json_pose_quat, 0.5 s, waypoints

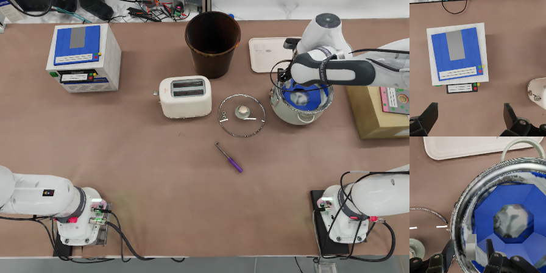R 469 -335 172, 2 1 -100, -7 -100 -1, 46. L 572 491 513, 12 4 -99, -3 -100 -4, 85. Camera -94 17 1061, 35 0 -94, -1 -100 -1
{"right": {"position": [0.469, -0.335, 0.172], "rotation": [0.006, -0.999, 0.036, -0.011], "gripper": 0.046}, "left": {"position": [0.572, 0.491, 0.513], "rotation": [0.020, -0.998, 0.014, -0.060], "gripper": 0.085}}

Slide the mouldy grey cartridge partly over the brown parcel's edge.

{"right": {"position": [0.464, -0.369, 0.231], "rotation": [0.006, -0.994, 0.107, -0.009], "gripper": 0.049}}
